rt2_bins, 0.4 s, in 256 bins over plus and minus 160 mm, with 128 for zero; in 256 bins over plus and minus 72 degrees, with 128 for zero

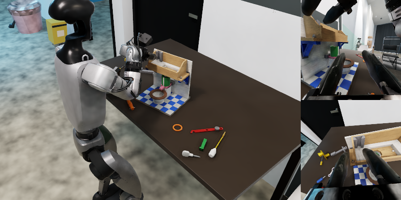R 347 60 212, 84 25 -49, 28 -96 -1, 34. L 253 30 116, 58 -75 31, -81 -58 9, 40. Camera -293 -829 783, 47 65 -60, 81 -58 0

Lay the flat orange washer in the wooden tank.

0 119 118 133 126 120 131 135 128 128 128 128 128 128 111
